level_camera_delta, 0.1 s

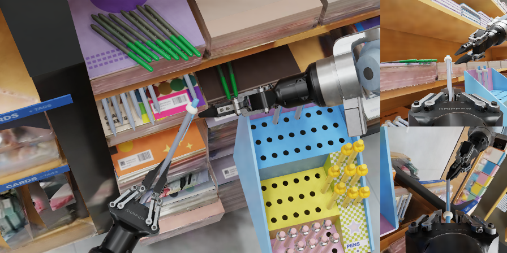R 28 897 483, -91 40 -5, -32 -78 -54, 27. L -41 963 421, 48 -11 87, 88 8 -47, 9. Camera 1162, 0 89 46, 100 0 0

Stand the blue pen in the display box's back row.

R497501499500500500501 L497499500501500500491
